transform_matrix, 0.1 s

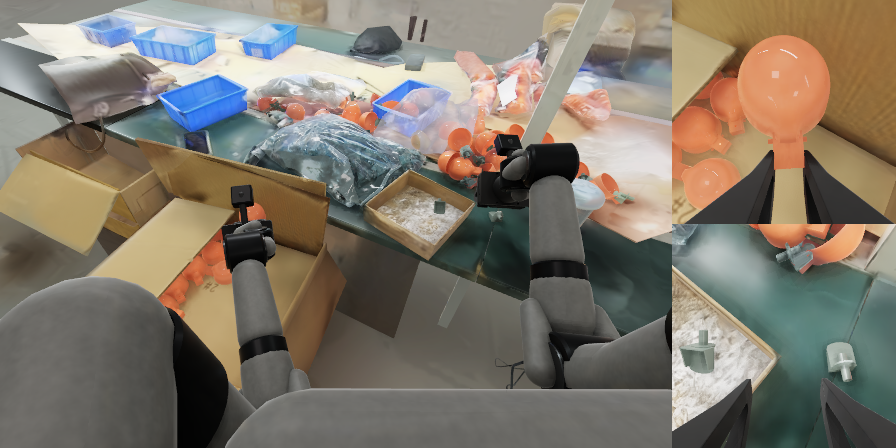R 617 -274 94, 61 -1 -79, -5 -100 -2, 43. L 587 253 7, 76 12 -64, 17 -99 1, 17. Base. Camera 65 62 581, 69 0 -72, 0 -100 0
right matrix: 0.789 -0.052 0.612 0.617 -0.054 -0.998 -0.015 -0.274 0.612 -0.021 -0.790 0.094; gripper: 0.043
left matrix: 0.627 0.167 0.761 0.587 0.116 -0.986 0.121 0.253 0.771 0.012 -0.637 0.007; gripper: 0.017
base: 0.000 0.000 0.000

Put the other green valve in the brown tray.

right matrix: 0.794 -0.032 0.607 0.606 -0.033 -0.999 -0.008 -0.300 0.607 -0.014 -0.795 0.087; gripper: 0.044
left matrix: 0.635 0.083 0.768 0.583 0.062 -0.997 0.056 0.247 0.770 0.012 -0.638 0.034; gripper: 0.000
